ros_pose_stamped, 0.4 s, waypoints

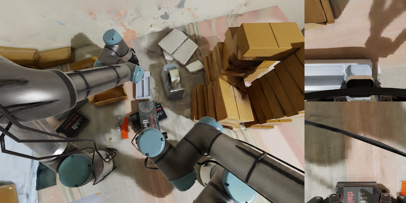R 156 29 93, 15 4 -99, -24 97 0, 56. L 570 141 50, 9 -28 -96, 99 11 6, 50. Camera 81 2 761, 37 5 -93, 7 -100 -3
right_pose: {position: {x: 0.1558, y: 0.0292, z: 0.0932}, orientation: {x: -0.121, y: 0.990, z: 0.008, w: 0.078}}
right_gripper: {position: 0.0561}
left_pose: {position: {x: 0.5697, y: 0.1412, z: 0.0502}, orientation: {x: 0.661, y: 0.735, z: -0.076, w: 0.129}}
left_gripper: {position: 0.0495}

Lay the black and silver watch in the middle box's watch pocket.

right_pose: {position: {x: 0.1558, y: 0.0292, z: 0.0929}, orientation: {x: -0.121, y: 0.990, z: 0.008, w: 0.078}}
right_gripper: {position: 0.0564}
left_pose: {position: {x: 0.5691, y: 0.1428, z: 0.0374}, orientation: {x: 0.659, y: 0.737, z: -0.075, w: 0.129}}
left_gripper: {position: 0.0101}
